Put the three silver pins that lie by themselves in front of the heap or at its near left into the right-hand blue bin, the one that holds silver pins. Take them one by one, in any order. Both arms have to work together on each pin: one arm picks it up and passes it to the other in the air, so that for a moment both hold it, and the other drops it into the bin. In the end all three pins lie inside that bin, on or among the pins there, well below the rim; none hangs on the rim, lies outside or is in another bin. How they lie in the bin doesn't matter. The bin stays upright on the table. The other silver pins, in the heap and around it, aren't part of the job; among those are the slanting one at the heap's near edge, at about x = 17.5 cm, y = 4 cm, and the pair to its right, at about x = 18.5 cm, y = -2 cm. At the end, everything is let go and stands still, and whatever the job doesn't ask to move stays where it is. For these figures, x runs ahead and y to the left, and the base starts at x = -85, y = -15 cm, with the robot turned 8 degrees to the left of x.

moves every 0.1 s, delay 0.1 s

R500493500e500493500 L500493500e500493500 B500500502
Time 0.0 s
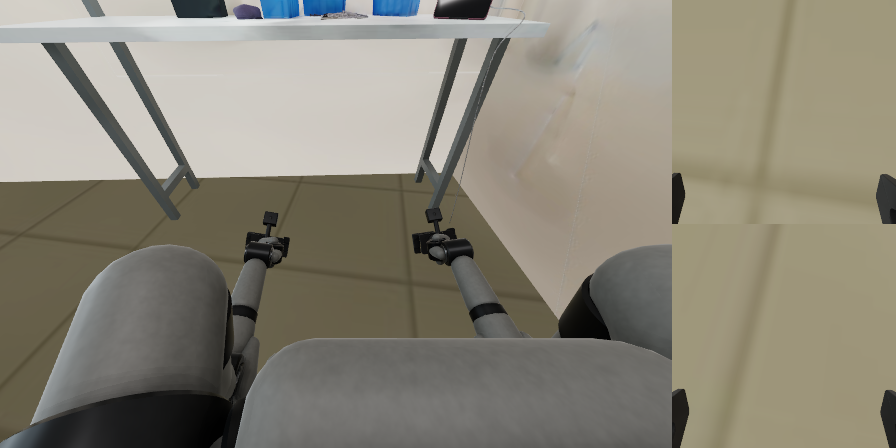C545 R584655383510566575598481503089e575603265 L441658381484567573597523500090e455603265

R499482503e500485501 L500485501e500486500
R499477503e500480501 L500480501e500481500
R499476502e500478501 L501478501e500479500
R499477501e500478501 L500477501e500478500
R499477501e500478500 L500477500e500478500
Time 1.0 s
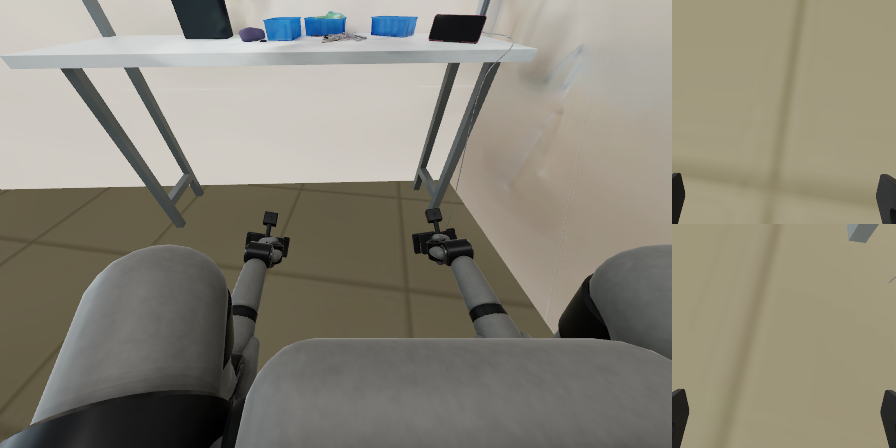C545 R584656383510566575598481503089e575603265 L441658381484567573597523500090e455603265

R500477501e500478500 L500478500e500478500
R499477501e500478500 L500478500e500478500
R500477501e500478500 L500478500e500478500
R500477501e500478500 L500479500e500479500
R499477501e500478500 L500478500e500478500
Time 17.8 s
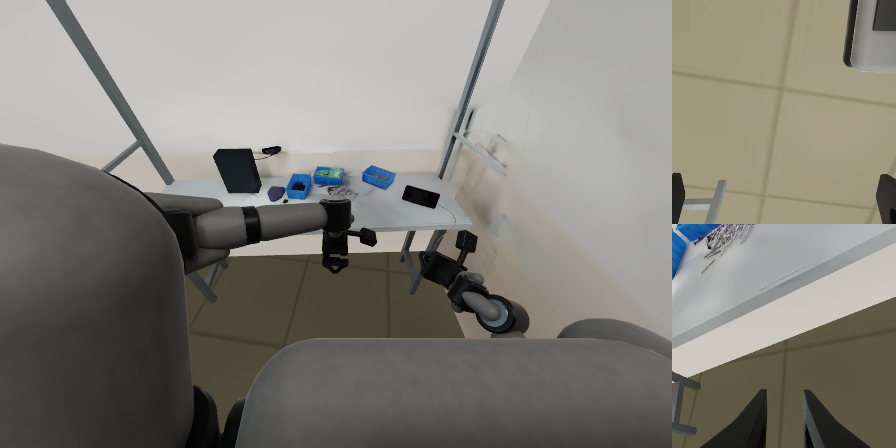C545 R561628344481546587587549493016e567609220 L500639348500600500500500400090e442555296

B518501500
B519501500
B519501500
B519501500
B519501500
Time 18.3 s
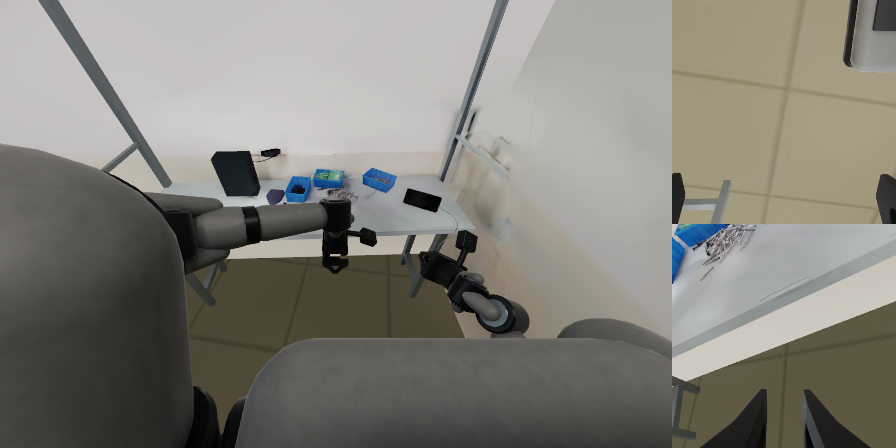C545 R561628344481546587587549493016e567609220 L500639348500600500500500400090e442555296

B519501500
B519501500
B519501500
B518501500
B518501500
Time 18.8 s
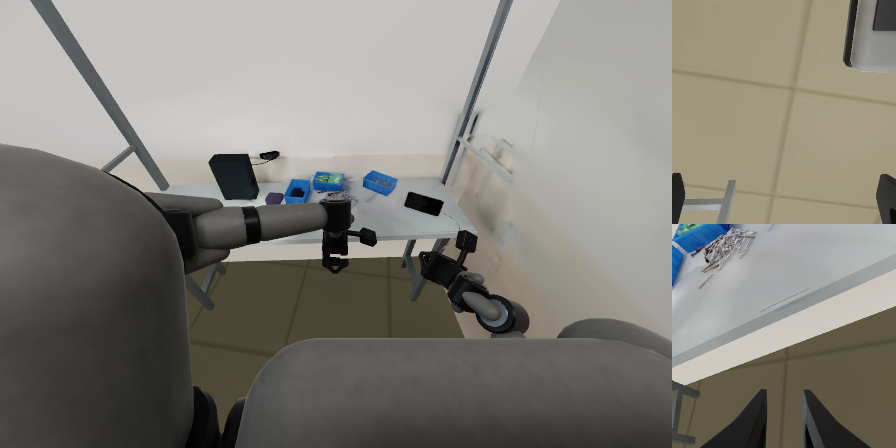C545 R561628344481546587587549493016e567609220 L500639348500600500500500400090e442555296

B518502500
B519502500
B519502500
B519501500
B519501500
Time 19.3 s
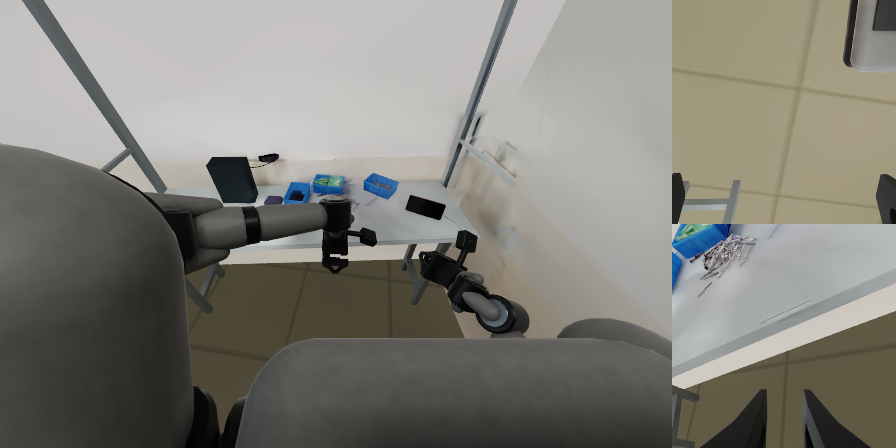C545 R561628344481546587587549493016e567609220 L500639348500600500500500400090e442555296

B518501500
B518501500
B518501500
B519501500
B519501500
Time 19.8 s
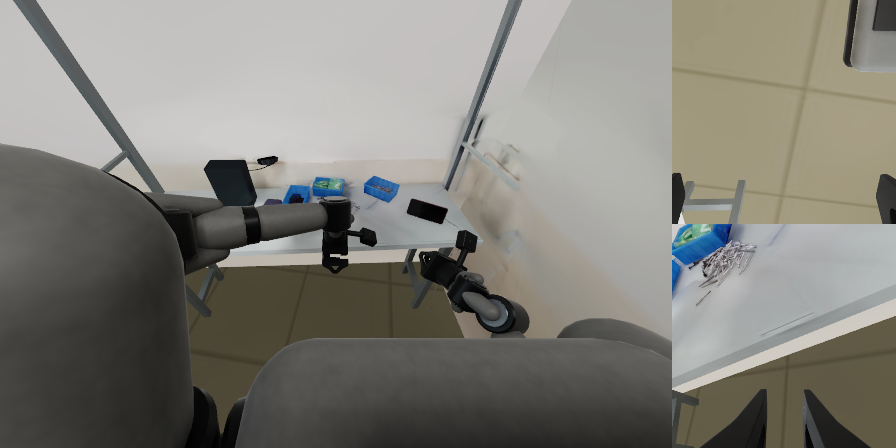C545 R561628344481546587587549493016e567609220 L500639348500600500500500400090e442555296

B519501500
B519501500
B519501500
B519501500
B519501500
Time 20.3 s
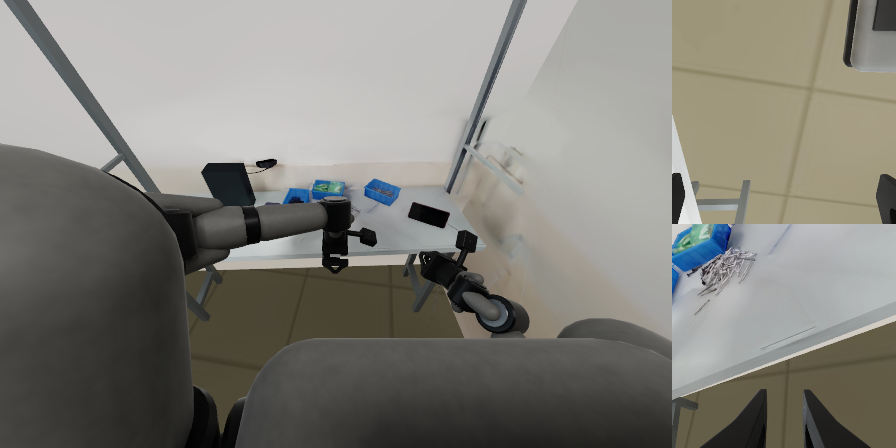C545 R561628344481546587587549493016e567609220 L500639348500600500500500400090e442555296

B518502500
B518502500
B518502500
B519501500
B519501500
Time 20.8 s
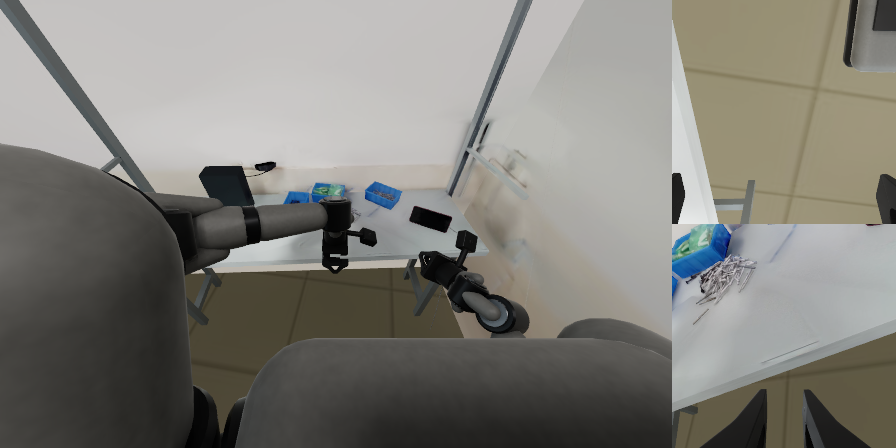C545 R561628344481546587587549493016e567609220 L500639348500600500500500400090e442555296

B519501500
B519501500
B519501500
B519501500
B519501500
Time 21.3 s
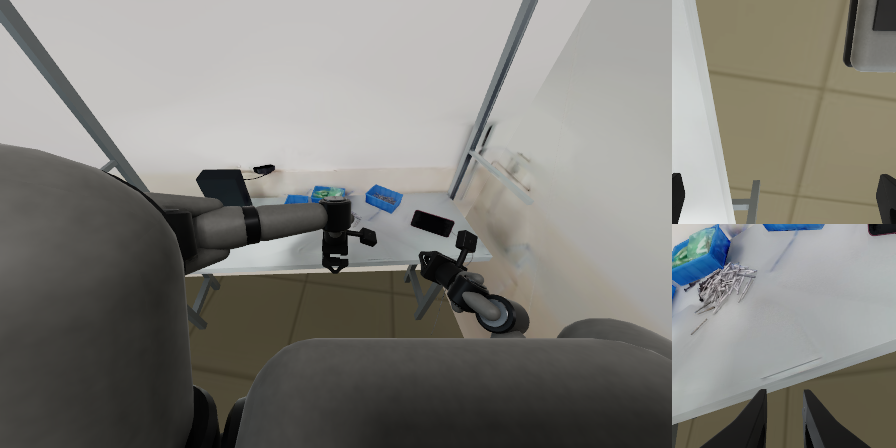C545 R561628344481546587587549493016e567609220 L500639348500600500500500400090e442555296

B518501500
B518501500
B518501500
B518501500
B519501500
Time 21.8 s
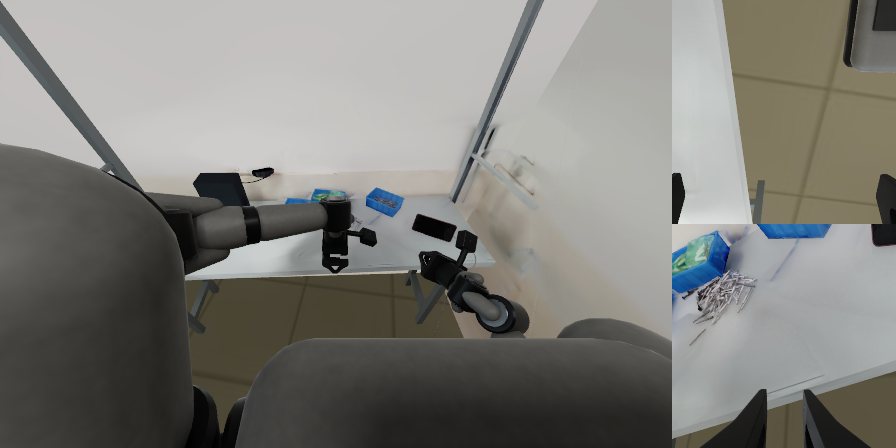C545 R561628344481546587587549493016e567609220 L500639348500600500500500400090e442555296

B519501500
B519502500
B519502500
B519502500
B519501500
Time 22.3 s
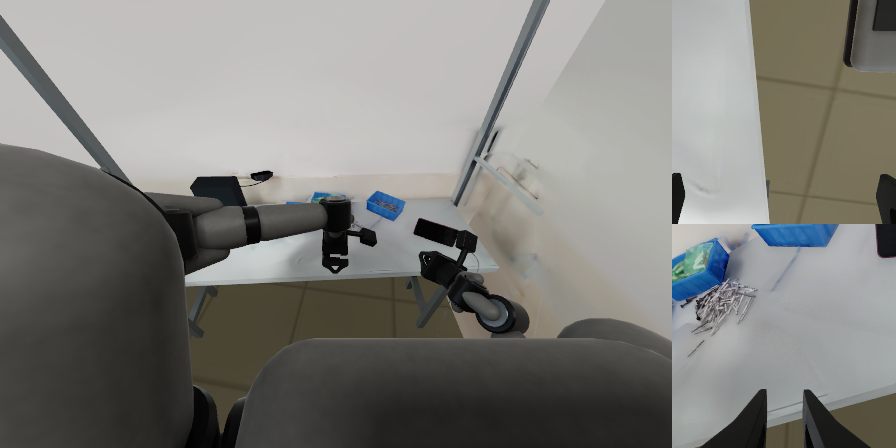C545 R561628344481546587587549493016e567609220 L500639348500600500500500400090e442555296

B519501500
B518501500
B518501500
B518501500
B519501500
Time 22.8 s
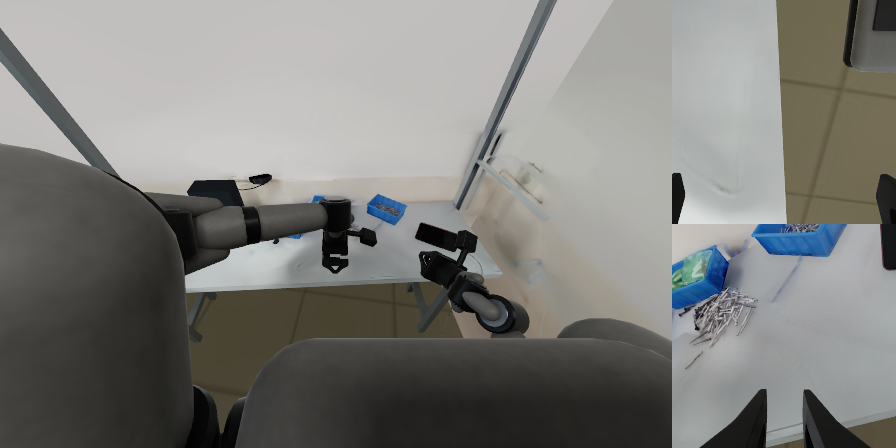C545 R561628344481546587587549493016e567609220 L500639348500600500500500400090e442555297

B519501500
B519501500
B519501500
B518501500
B518501500
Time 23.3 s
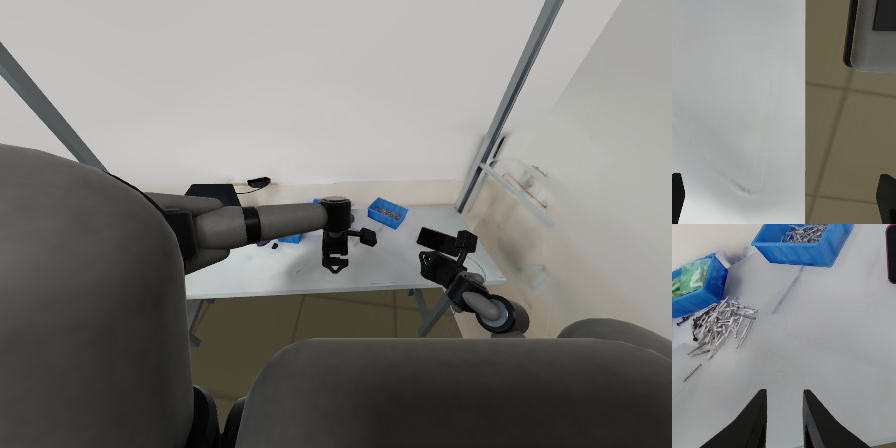C545 R561628344481546587587549493016e567609220 L500639348500600500500500400090e442555296

B518501500
B519502500
B519502500
B519502500
B519501500
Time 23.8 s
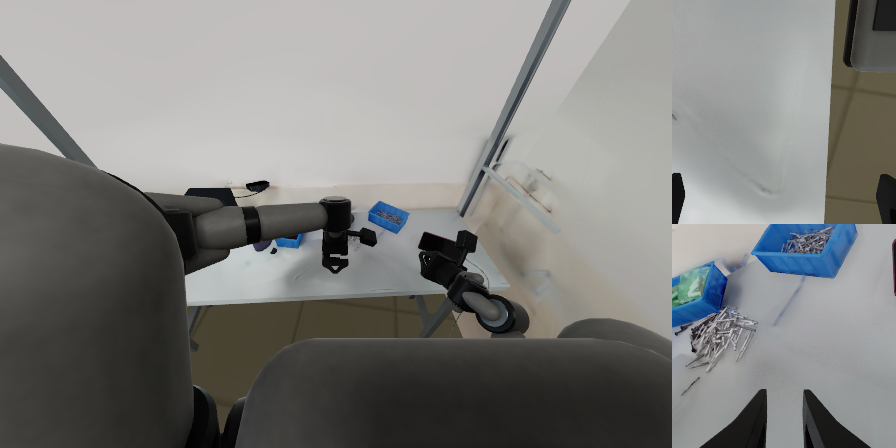C545 R561628344481546587587549493016e567609220 L500639348500600500500500400090e442555296

B519501500
B519501500
B519501500
B518501500
B518501500
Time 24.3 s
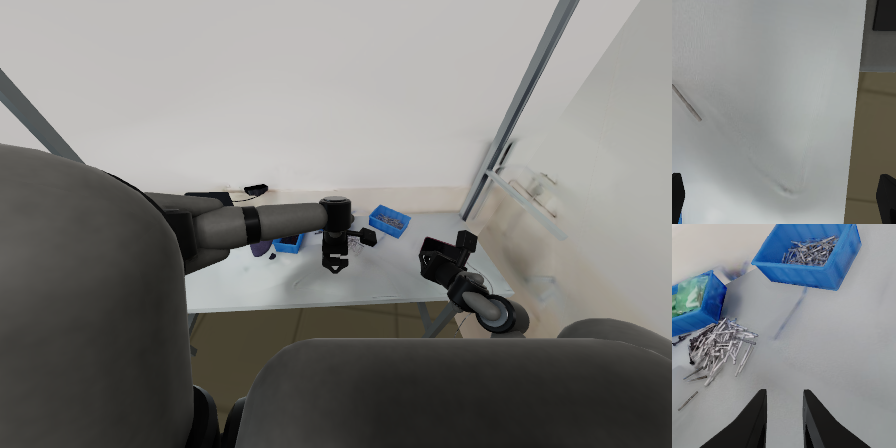C545 R561628344481546587587549493016e567609220 L500639348500600500500500400090e442555296

B518501500
B519501500
B519501500
B519501500
B519501500
